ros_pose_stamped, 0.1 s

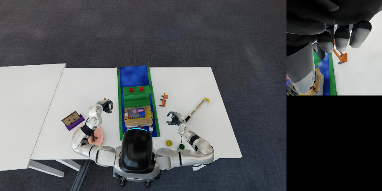R 277 -177 127, 8 66 -75, -99 10 -1, 34, tips -14 -74 125, -14 -121 125, -1 -83 78, 13 -85 73, 29 -88 66. L 293 166 171, -8 -61 -79, 98 8 -16, 19, tips 21 75 132, 19 106 131, 19 80 82, 32 83 74, 44 86 63. Camera -161 -29 1119, 51 1 -86, 5 -100 2
right_pose: {position: {x: 0.2774, y: -0.1766, z: 0.1267}, orientation: {x: -0.627, y: 0.693, z: 0.235, w: 0.268}}
right_gripper: {position: 0.0340}
right_thumb: {thumb_x: -0.0136, thumb_y: -0.0740, thumb_z: 0.1255}
right_index: {index_x: -0.0137, index_y: -0.1207, index_z: 0.1246}
right_middle: {middle_x: -0.0013, middle_y: -0.0825, middle_z: 0.0780}
right_ring: {ring_x: 0.0131, ring_y: -0.0845, ring_z: 0.0734}
right_little: {little_x: 0.0285, little_y: -0.0881, little_z: 0.0662}
left_pose: {position: {x: 0.2928, y: 0.1657, z: 0.1708}, orientation: {x: 0.623, y: 0.713, z: -0.268, w: 0.180}}
left_gripper: {position: 0.0189}
left_thumb: {thumb_x: 0.0214, thumb_y: 0.0746, thumb_z: 0.1320}
left_index: {index_x: 0.0193, index_y: 0.1059, index_z: 0.1305}
left_middle: {middle_x: 0.0195, middle_y: 0.0800, middle_z: 0.0824}
left_ring: {ring_x: 0.0322, ring_y: 0.0826, ring_z: 0.0744}
left_little: {little_x: 0.0443, little_y: 0.0856, little_z: 0.0631}

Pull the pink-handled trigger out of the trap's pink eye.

right_pose: {position: {x: 0.3175, y: -0.1370, z: 0.1554}, orientation: {x: -0.665, y: 0.681, z: 0.203, w: 0.229}}
right_gripper: {position: 0.0314}
right_thumb: {thumb_x: -0.0135, thumb_y: -0.0743, thumb_z: 0.1254}
right_index: {index_x: -0.0138, index_y: -0.1212, index_z: 0.1247}
left_pose: {position: {x: 0.2609, y: 0.2194, z: 0.1859}, orientation: {x: 0.532, y: 0.759, z: -0.310, w: 0.211}}
left_gripper: {position: 0.0172}
left_thumb: {thumb_x: 0.0214, thumb_y: 0.0745, thumb_z: 0.1321}
